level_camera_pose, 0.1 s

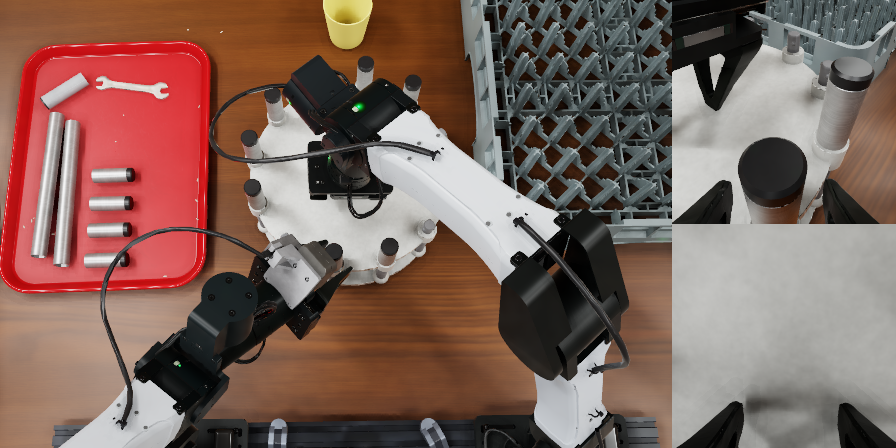R 11 797 305, -8 99 11, 100 8 3, 47. L -4 772 194, 71 35 61, 65 0 -76, 44. Camera 915, 0 95 30, 100 0 0
R503699326492599511600508503047 L499693299571535561565500424044

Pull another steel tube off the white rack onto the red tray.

R505706324497600505600503502048 L499692299572533562565499424045
